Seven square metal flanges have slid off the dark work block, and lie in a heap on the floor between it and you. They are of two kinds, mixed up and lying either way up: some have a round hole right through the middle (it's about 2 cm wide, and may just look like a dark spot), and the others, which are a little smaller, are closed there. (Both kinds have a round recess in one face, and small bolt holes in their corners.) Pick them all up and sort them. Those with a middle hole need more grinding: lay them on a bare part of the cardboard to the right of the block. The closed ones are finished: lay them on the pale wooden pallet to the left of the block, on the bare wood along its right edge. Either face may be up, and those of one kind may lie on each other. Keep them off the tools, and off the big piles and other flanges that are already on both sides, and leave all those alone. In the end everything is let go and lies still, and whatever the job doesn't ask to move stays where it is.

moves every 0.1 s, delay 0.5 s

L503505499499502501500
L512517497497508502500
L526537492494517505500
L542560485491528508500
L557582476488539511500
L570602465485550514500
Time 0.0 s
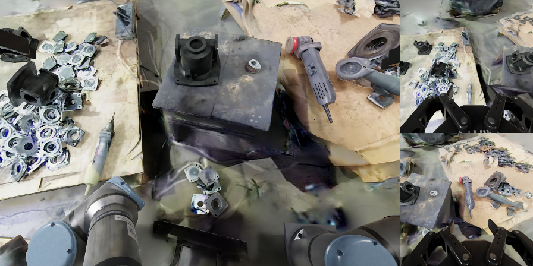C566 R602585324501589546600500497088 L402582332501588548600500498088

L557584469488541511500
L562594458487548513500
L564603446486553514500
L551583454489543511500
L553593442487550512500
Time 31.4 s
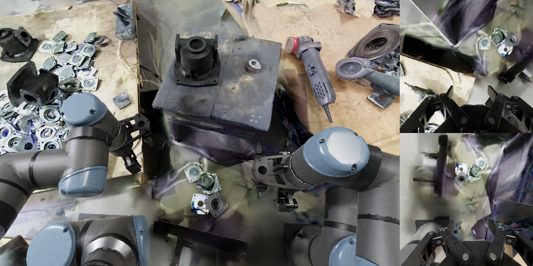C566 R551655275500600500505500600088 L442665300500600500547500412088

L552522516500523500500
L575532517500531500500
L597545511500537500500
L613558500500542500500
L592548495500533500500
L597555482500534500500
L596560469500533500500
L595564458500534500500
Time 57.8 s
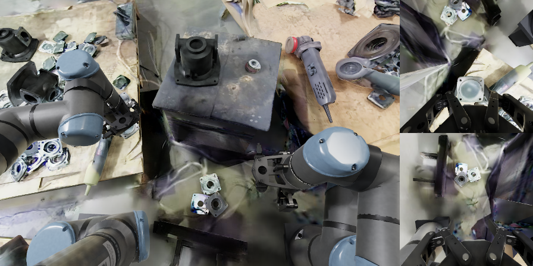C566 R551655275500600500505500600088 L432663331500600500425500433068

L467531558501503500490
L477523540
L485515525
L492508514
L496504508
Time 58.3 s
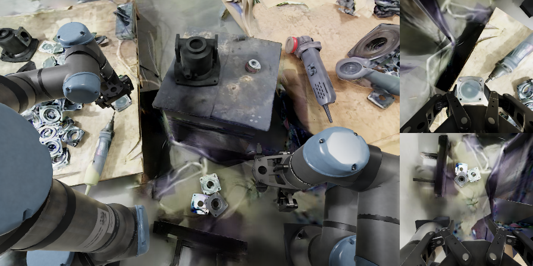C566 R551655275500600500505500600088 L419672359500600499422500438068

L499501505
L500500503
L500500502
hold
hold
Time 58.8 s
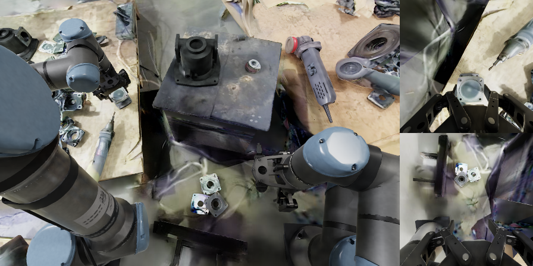C566 R551655275500600500505500600088 L414678369500600500421500439068

hold
L501505501
L501511502
L501516502
L501515501
L501515500
L501513499
L501511499
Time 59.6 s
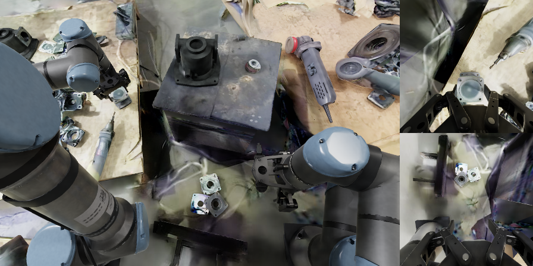C566 R551655275500600500505500600088 L414678370500600500421500439068

L502510499
L502508499499501500520
L502506499499501500520
L501504499499501500520
L501502499499500500520
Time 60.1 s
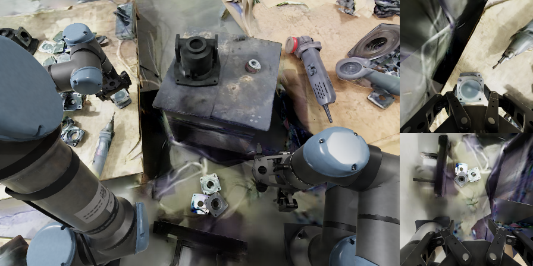C566 R551655275500600500505500600088 L413682370500600501421500439068

L501501499500500500515
hold
L501494499
L501488499
L501483499
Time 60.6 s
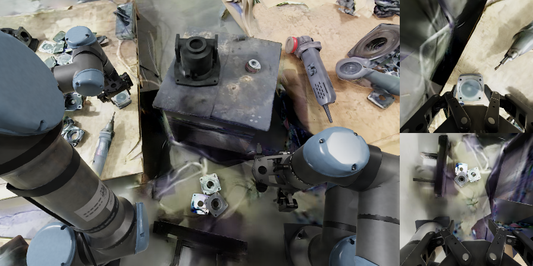C566 R551655275500600500505500600088 L414684370500600500421500439088

L501478499
L500475500
L500475500
L500480500
L500486500
L500492500
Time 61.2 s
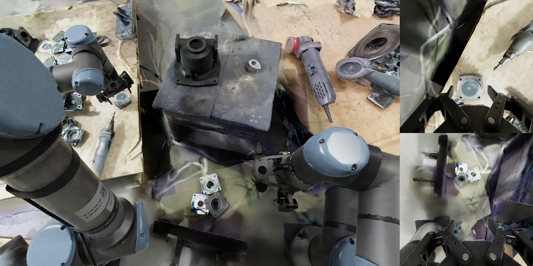C566 R551655275500600500505500600088 L414683370500600500421500439088

L500495500
L500497500
L500498500
L501498500
hold
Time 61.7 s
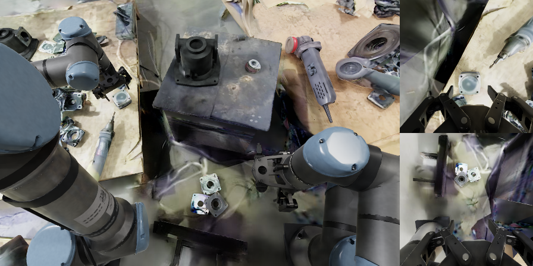C566 R551655275500600500505500600088 L414677370500600500421500439088

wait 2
L500482497
L499446489
L499412477
L499404472
L499422475
L500448482
L500472489
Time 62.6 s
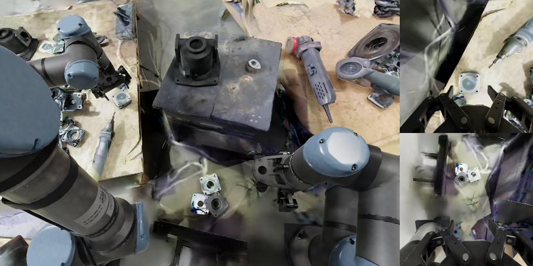C566 R551655275500600500505500600088 L414674369500600500421500439088

L500486494
L500494497
L499497499
hold
hold
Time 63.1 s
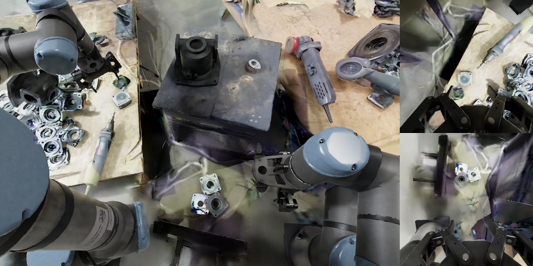C566 R551655275500600500505500600088 L414652363500600500421500439088

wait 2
R498501501500501500500
R492503502500504500500
R483506505500509500500
R472510508500516500500
R461515511500522500500
R451521513500528500500
R443529515500533500500
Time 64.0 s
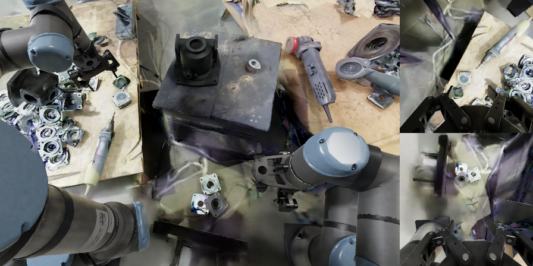C566 R551655275500600500505500600088 L413650362500600500421500439088

R438537516500538500500
R435545516500541500500
R434553516501544500500
R436561515501545500500
R440567513501545500500
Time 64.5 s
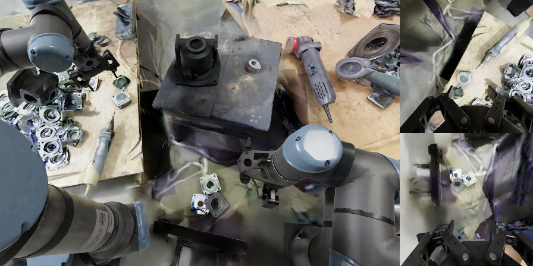C566 R542659278500600500522500598088 L413650362500600500421500439088

R446571511500544500500
R453572509500543501500
R461571507500540501500
R468567505500536500500
R476559503500532500500
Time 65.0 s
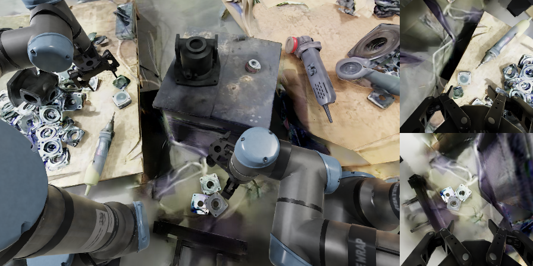C566 R521674284501600500564500577088 L413650362500600500421500439088

R482549502500526500500
R488537501500519500500
R492524500500512500500
R496514500500507500500
R497507500500503500500
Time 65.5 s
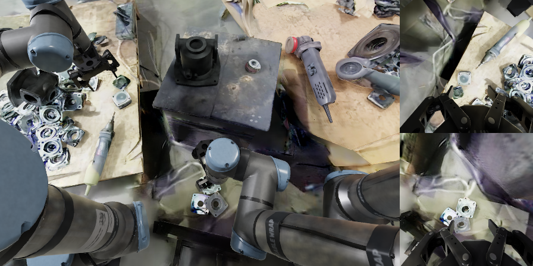C566 R510693286500600500588500547088 L413650362500600500421500439088

R498503500
hold
hold
hold
hold
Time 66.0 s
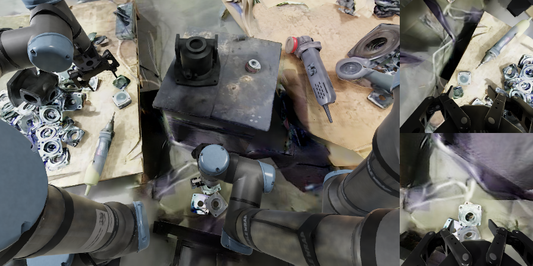C566 R506704287500600500596500529088 L413650362500600500421500439088

R500506500
R500512500
R501518500
R501522501
R502524501
R502523501
R502521501
R502518500
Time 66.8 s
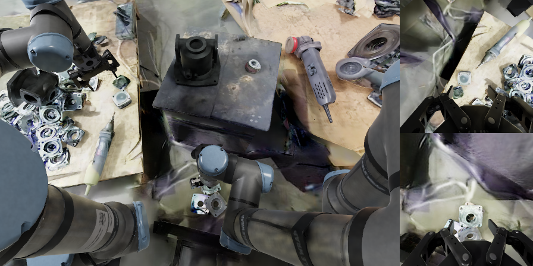C566 R505705287500600500596500529088 L413650362500600500421500439088

R502515500
R502512500
R502509500
R501507500
R501504500500501500463
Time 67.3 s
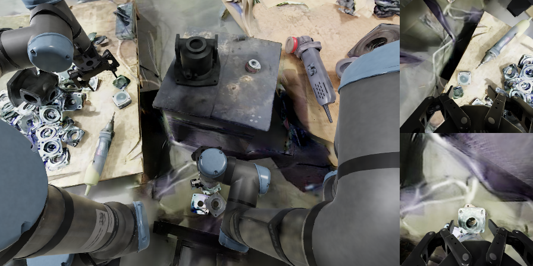C566 R505712287500600500596500529088 L413650362500600500421500439088

R501503500500501500463
R501502500500501500463
hold
R501501500500500500475
R502500500500500500475
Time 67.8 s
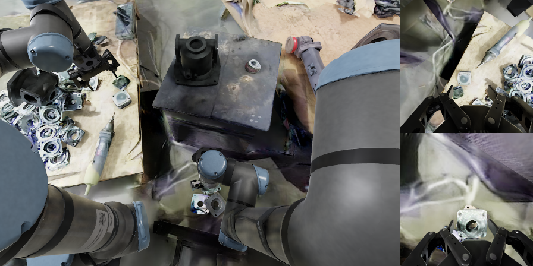C566 R506715287500600500596500529088 L413650362500600500421500439088

R502494500500500500475
R502488500
R502482500
R501478500
R501476500
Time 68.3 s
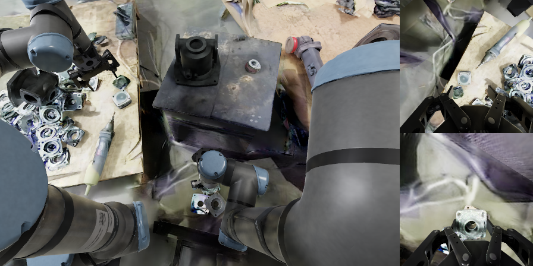C566 R505716287500600500596500528076 L413650362500600500421500439088

R501480500
R500482495
R499484490
R497486485
R497486482
R497489484
